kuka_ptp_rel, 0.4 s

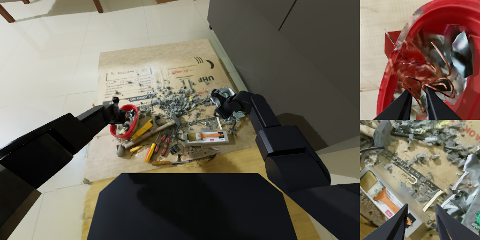R joints -28 10 9 -53 -3 48 51, 617 -162 142, 27 32 -91, 76 -65 0, 42. L joints 36 -28 -55 36 63 7 -42, 606 366 71, 24 2 -97, 9 -100 0, 20. Torso joints 328. Base. Camera 220 26 745, 50 1 -86, 0 -100 -1

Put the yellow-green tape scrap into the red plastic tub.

R: GRIP(41.9)
L: PTP_REL {A1 1.23, A2 2.58, A3 -0.40, A4 -6.92, A5 0.00, A6 -3.42, A7 2.25}
L: GRIP(7.7)
